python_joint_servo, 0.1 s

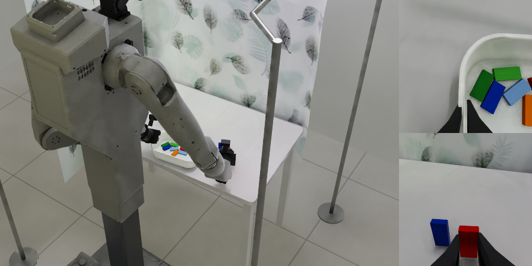R joints -19 -21 60 34 -47 46 11, 574 -175 42, 88 46 -15, 46 -89 0, 18. L joints -19 5 -16 -86 27 20 -23, 413 129 57, 63 2 -77, 19 -97 13, 5. Torso joints -37. Base. Camera -1149 -1272 1922, 61 44 -66, 59 -81 0
right.servo_j([-0.324, -0.371, 1.049, 0.587, -0.828, 0.799, 0.192])
right.gripper.move(0.018)
left.servo_j([-0.330, 0.080, -0.274, -1.500, 0.467, 0.356, -0.408])
left.gripper.move(0.005)
torso.move(-0.037)
base.move(0.000, 0.000, 0.000)

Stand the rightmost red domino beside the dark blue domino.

right.servo_j([-0.324, -0.353, 1.049, 0.548, -0.828, 0.810, 0.209])
right.gripper.move(0.000)
left.servo_j([-0.333, 0.081, -0.272, -1.504, 0.467, 0.364, -0.414])
left.gripper.move(0.002)
